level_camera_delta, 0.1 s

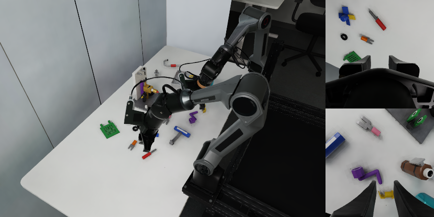R 141 750 846, -21 94 26, -14 -29 95, 28. L -72 683 573, -33 92 23, -5 23 -97, 33. Camera 851, 0 69 73, 100 0 0

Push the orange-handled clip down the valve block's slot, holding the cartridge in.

R480508469477534500499 L510493481489528523501
